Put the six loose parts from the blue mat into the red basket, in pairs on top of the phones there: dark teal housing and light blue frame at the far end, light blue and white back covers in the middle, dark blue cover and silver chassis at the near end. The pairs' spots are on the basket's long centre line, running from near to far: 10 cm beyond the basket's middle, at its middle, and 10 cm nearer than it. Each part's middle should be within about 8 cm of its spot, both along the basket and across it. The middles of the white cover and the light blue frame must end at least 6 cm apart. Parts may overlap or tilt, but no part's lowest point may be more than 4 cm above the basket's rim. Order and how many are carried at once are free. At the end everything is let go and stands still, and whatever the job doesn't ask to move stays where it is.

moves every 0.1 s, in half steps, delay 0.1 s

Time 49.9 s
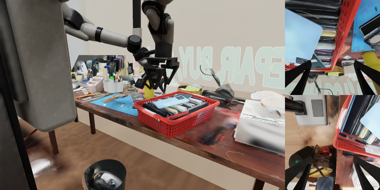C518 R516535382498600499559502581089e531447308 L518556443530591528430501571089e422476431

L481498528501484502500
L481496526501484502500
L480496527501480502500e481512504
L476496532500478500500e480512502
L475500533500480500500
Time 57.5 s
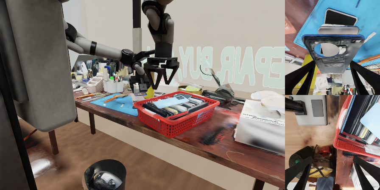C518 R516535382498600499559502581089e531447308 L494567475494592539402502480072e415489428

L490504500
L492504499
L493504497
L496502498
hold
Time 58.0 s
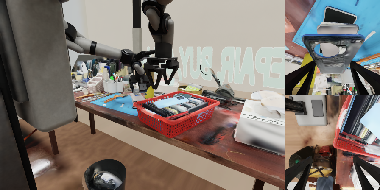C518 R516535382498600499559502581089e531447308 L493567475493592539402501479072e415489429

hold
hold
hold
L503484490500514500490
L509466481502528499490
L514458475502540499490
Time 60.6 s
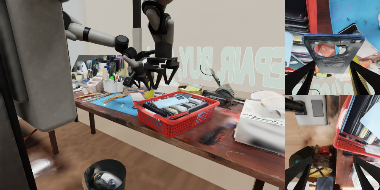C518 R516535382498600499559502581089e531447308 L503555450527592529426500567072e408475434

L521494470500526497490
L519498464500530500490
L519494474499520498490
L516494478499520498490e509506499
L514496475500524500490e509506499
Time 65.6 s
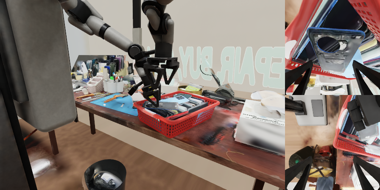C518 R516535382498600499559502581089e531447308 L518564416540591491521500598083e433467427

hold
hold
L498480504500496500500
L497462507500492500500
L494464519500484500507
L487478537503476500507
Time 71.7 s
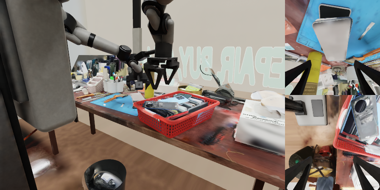C518 R516535382498600499559502581089e531447308 L493565475498591541401503490089e415478432

L490516500498490504500
L492514499498492504500
L496514501498494501500
L494516499
L493516500500494503500
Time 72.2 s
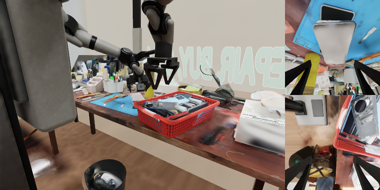C518 R516535382498600499559502581089e531447308 L492567475496592540401502485089e416481431

L494514499
L497514500
L494514499498496501500
L493514500
L497514500498496501500
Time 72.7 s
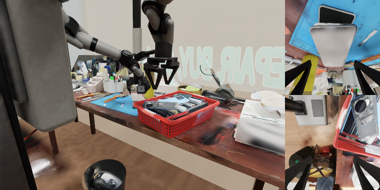C518 R516535382498600499559502581089e531447308 L492570475494592540402501483089e418482430

L497514500500496500500
L497514500500496500500
L496514498
L497514500498496501500
L498510501
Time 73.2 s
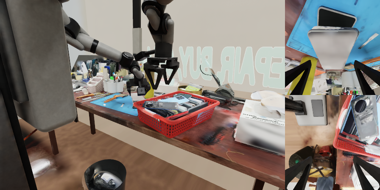C518 R516535382498600499559502581089e531447308 L492572475493591540402501481089e419484429

L497508500
L497506500
L497504500
hold
L497504500
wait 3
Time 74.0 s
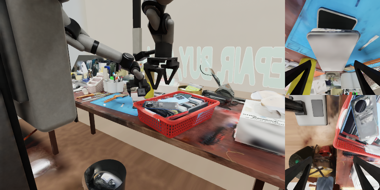C518 R516535382498600499559502581089e531447308 L492574475492592539402500480089e420484429

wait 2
L500502500
L500506500
L500508500
L502510499
L502510499
L500508497
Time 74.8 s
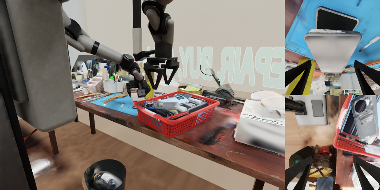C518 R516535382498600499559502581089e531447308 L491575476492592539402501479089e420485428

L500506497
L502504499
hold
hold
hold
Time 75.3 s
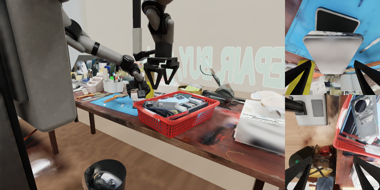C518 R516535382498600499559502581089e531447308 L491576476492592539402501479089e421486428

hold
hold
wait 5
L500502500500500500471
L500502500500498500471
L499502498500498500483
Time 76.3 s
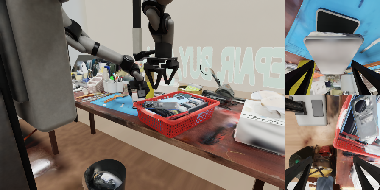C518 R516535382498600499559502581089e531447308 L492576476492592539402501479070e421486428

L499500498500500500491
L499500498500500500491
L499502498500500500491
L499494498
L499488498
L503462498
L500444497
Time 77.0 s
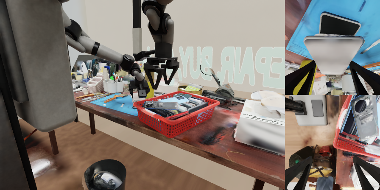C518 R516535382498600499559502581089e531447308 L493575474494592538402502480070e420485428

L504454505
L500476510
L494496505
L491500501
L491502501
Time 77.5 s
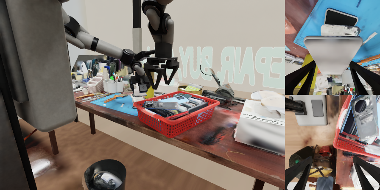C518 R516535382498600499559502581089e531447308 L494568474494592539402502480070e418482430

L491500501
L494500502
hold
hold
hold
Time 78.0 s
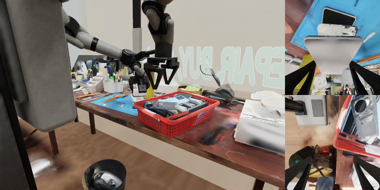C518 R516535382498600499559502581089e531447308 L493568474493592539402501479070e417481430

L506482491500514500490
L510464480500526500490
L513454481500538500490
L513448488502540499490
L514456482502542496490
L516462474500542497490
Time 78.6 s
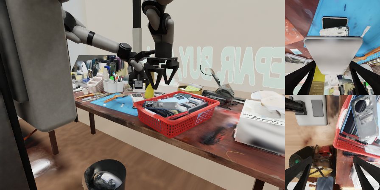C518 R516535382498600499559502581089e531447308 L495560468504592539400501508070e413475433

L516472474502536499490
L516478481502528499490
L515482479502528499490
L511488485500520497490
L513490483500520497490
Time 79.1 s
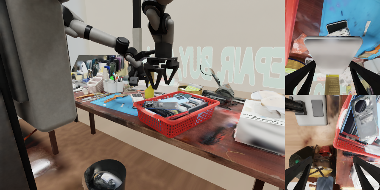C518 R516535382498600499559502581089e531447308 L498555462513592537405501531070e410470434

L513490481502524499490
L517488473502528499490
L516490481500520497490
L514492482500520497490
L514494478500524500490
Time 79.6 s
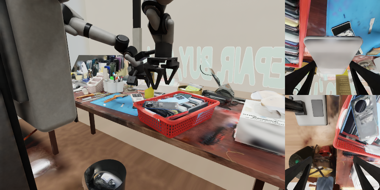C518 R516535382498600499559502581089e531447308 L500554457519592535411501546070e410468434

L516494471500528500490
L516492481500520497490e500502500
L516492478500522497490e500502500
L519494472498526497490
L518498470499528498490
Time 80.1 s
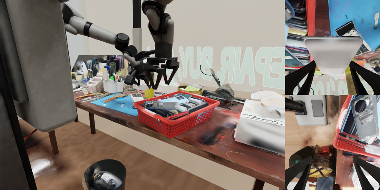C518 R516535382498600499559502581089e531447308 L502553452526592531422500563070e410467434

L515496479499518498490
L515498477499520498490
L516496474499524498490
L517496468500528500490
L514496478500520500490
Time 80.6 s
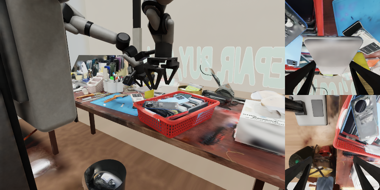C518 R516535382498600499559502581089e531447308 L505554446531592526434501575070e412467434

L515496479500520500490
L514498478500524500490
L516500471500528500490
L514498478499520498490
L512498479499520498490
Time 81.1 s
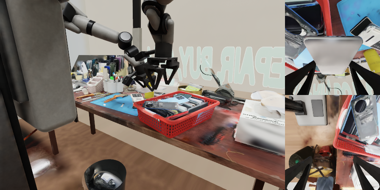C518 R516535382498600499559502581089e531447308 L508553440536591520449501586070e414466434

L511498475500524500490
L512498469500528500490
L514498478500520500490
L512498482500518500490
L511500477498524501490
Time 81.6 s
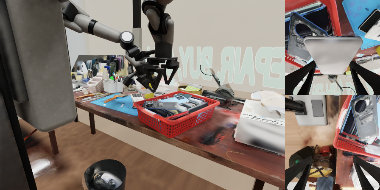C518 R516535382498600499559502581089e531447308 L510553435539591514464501593070e417466433

L512498469498528501490
L511498477500520500490
L511498477500520500490
L510502476500524503490
L512502472500526503490
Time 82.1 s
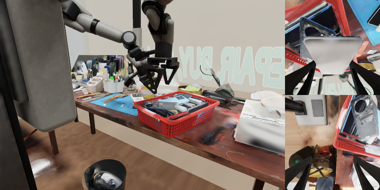C518 R516535382498600499559502581089e531447308 L513553429541591507482501598070e420465432

L511498477500518500490e512508496
L509502479500518500490e512508496
L511502475498522501490
L512504472498524501490
L509506474498520501490
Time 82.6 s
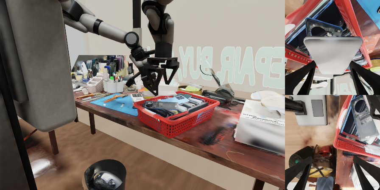C518 R516535382498600499559502581089e531447308 L516554422542591499501500600070e424466431

L506508481498518501490
L507508485498516501490
L507508485500516500490
L509506486500514500490
L507506485498514501490
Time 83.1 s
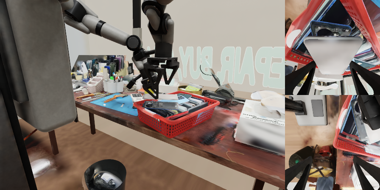C518 R516535382498600499559502581089e531447308 L517557419540591494514500599070e427467430

L508504487500512500490
L506504491500510500490
L504504495e517486493
L503506498e515486494
L504504499
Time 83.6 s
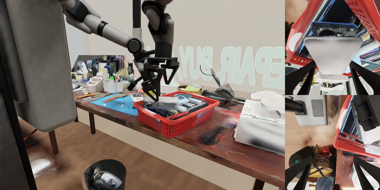C518 R516535382498600499559502581089e531447308 L517559417539592492521500598070e430466428

L508504497
L505506496
L502508496
L502508496
L501510494e513494493
